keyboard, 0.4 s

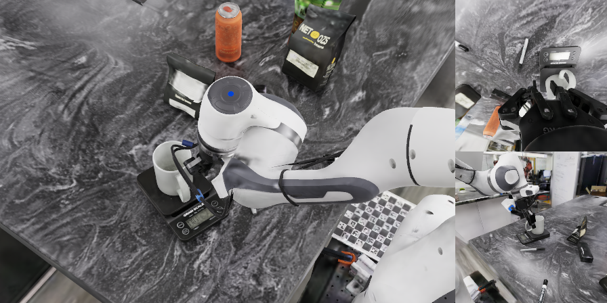R -25 1068 712, -10 96 25, -84 5 -54, 40. Camera 1186, 0 82 57, 100 0 0

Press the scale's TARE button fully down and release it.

> d4 f24 s2 i3 q2 j1
